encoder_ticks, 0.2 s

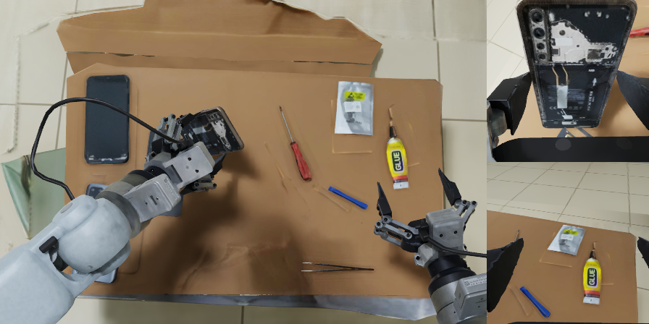R joints -100 67 36 127 21 -11 0, 413 -248 153, 95 14 -29, 15 -99 0, 92. L joints 32 -40 24 -113 -18 32 8, 511 45 128, 63 -52 -57, -77 -44 -45, 74. Camera 121 22 1224, 30 -2 -95, -7 -100 0
908,2810,2455,3491,2285,1927,2053,92,2408,1595,2317,767,1842,2414,2143,74

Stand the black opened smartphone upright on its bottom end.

908,2810,2455,3491,2285,1927,2053,92,2457,1551,2273,769,1794,2440,2049,57
